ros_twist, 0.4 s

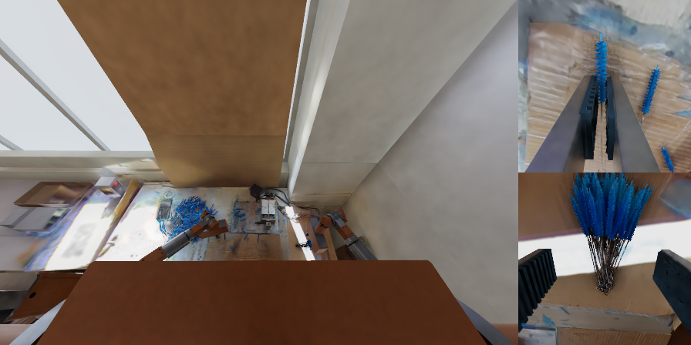R 321 -294 77, 0 0 -100, -100 -10 0, 70. L 371 268 27, 0 0 -100, 27 -96 0, 5. Base. Camera 60 0 985, 66 0 -75, 0 -100 -1

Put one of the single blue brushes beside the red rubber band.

right_twist: {linear: {x: 0.000, y: 0.000, z: 0.000}, angular: {x: 0.00, y: 0.00, z: 0.00}}
right_gripper: {position: 0.070}
left_twist: {linear: {x: 0.008, y: 0.001, z: 0.047}, angular: {x: 0.00, y: -0.02, z: 0.00}}
left_gripper: {position: 0.000}
cmd_vel: {linear: {x: 0.000, y: 0.000}, angular: {z: 0.000}}
